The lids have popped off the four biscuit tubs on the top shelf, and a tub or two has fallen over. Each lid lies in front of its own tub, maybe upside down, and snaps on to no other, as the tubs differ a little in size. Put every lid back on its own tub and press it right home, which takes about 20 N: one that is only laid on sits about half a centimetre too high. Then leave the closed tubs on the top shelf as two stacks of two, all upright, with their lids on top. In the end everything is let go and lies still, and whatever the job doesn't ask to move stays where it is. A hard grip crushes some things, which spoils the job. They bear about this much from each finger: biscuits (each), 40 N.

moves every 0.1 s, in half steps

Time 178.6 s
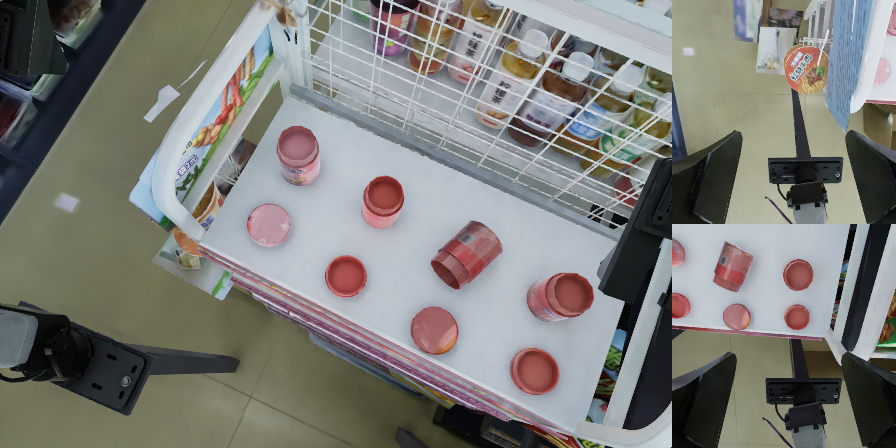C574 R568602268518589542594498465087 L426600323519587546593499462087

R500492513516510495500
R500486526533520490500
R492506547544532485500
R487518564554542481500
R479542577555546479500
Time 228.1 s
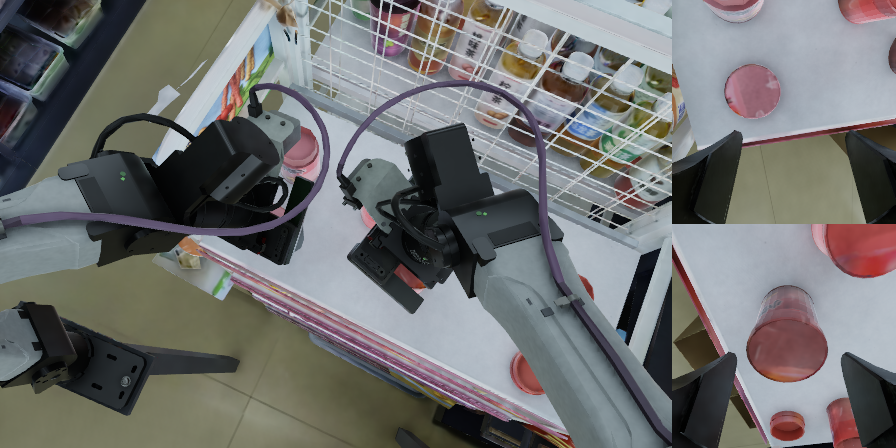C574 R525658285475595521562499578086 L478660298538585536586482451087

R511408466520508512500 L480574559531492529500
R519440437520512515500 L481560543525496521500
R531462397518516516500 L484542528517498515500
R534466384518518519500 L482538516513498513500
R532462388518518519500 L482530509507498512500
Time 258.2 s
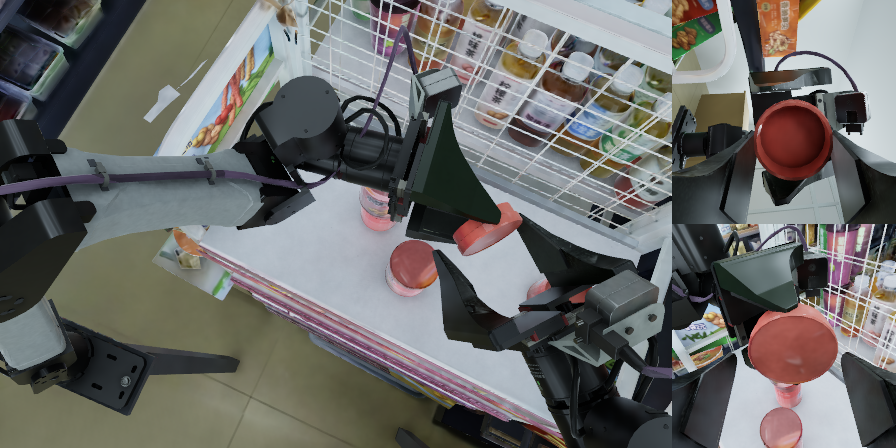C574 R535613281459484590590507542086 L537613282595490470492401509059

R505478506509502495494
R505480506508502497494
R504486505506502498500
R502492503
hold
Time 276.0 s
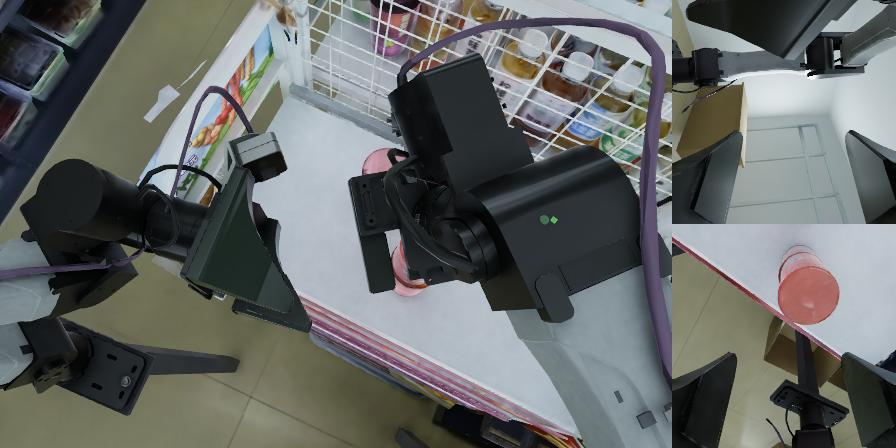C574 R523623278493595529598501521086 L493608262595489470491401508086

done
